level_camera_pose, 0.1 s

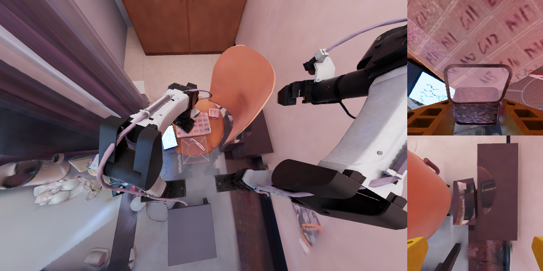R 335 319 253, -6 89 45, 99 1 12, 94. L -74 553 223, -13 99 -7, 82 7 -57, 36. Camera 631, 5 95 31, 100 -6 0
R584580313494589545599501512094 L481638306487599493582507443036

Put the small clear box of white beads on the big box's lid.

L480637305486599495538501407032
